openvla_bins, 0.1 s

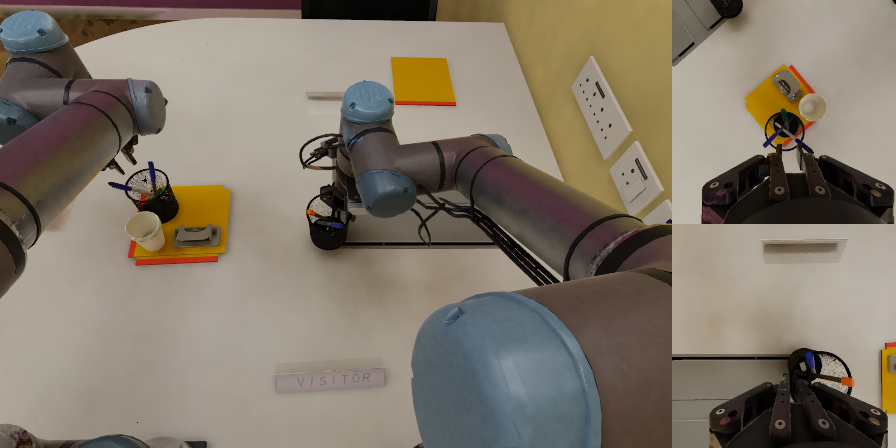R 29 -20 879, -6 50 86, -100 -2 -6, 6. L -434 -124 868, -2 47 88, -60 70 -39, 26. Camera 857, 3 -53 -85

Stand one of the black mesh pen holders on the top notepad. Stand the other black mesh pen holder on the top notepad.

111 120 133 127 128 128 0 117 133 128 134 119 108 75
